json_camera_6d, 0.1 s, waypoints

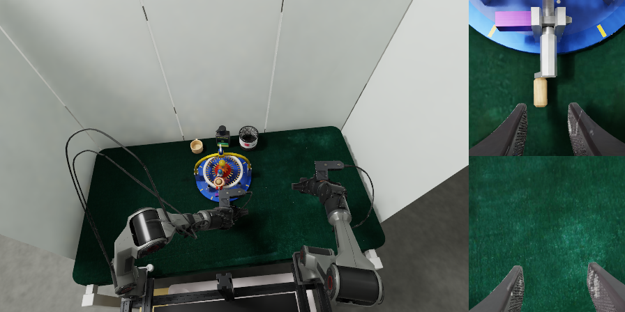R 282 99 958, 1 -4 100, 100 -1 -1, 51. L -33 222 1031, -3 11 99, 99 -9 4, 33. Camera 1051, -1 -53 -85
{"right": {"position": [0.282, 0.099, 0.958], "rotation": [-0.013, -0.999, -0.045, 1.000, -0.013, -0.006], "gripper": 0.051}, "left": {"position": [-0.033, 0.222, 1.031], "rotation": [-0.097, -0.989, 0.109, 0.995, -0.093, 0.041], "gripper": 0.033}}

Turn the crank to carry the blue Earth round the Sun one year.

{"right": {"position": [0.281, 0.100, 0.959], "rotation": [-0.010, -0.999, -0.039, 1.000, -0.010, -0.006], "gripper": 0.052}, "left": {"position": [-0.041, 0.226, 1.058], "rotation": [-0.094, -0.989, 0.114, 0.995, -0.089, 0.050], "gripper": 0.033}}
